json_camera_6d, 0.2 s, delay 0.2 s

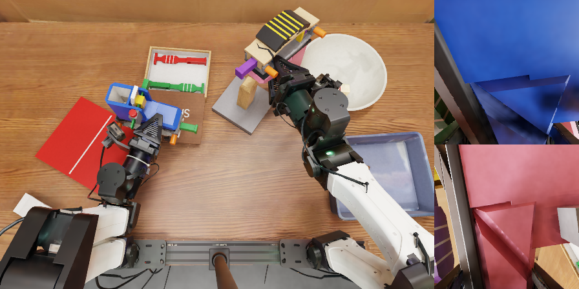R 131 -171 620, -38 -83 42, -11 49 87, 45. L -149 -56 690, 36 -88 30, 19 -25 -95, 46. Camera 816, 1 -30 -95
{"right": {"position": [0.131, -0.171, 0.620], "rotation": [0.918, -0.288, 0.273, -0.105, 0.486, 0.868], "gripper": 0.045}, "left": {"position": [-0.149, -0.056, 0.690], "rotation": [-0.912, -0.403, -0.081, 0.193, -0.246, -0.950], "gripper": 0.046}}

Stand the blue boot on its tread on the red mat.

{"right": {"position": [0.096, -0.153, 0.620], "rotation": [0.863, -0.384, 0.328, -0.111, 0.488, 0.866], "gripper": 0.000}, "left": {"position": [-0.181, -0.070, 0.691], "rotation": [-0.967, -0.216, -0.134, 0.192, -0.276, -0.942], "gripper": 0.001}}
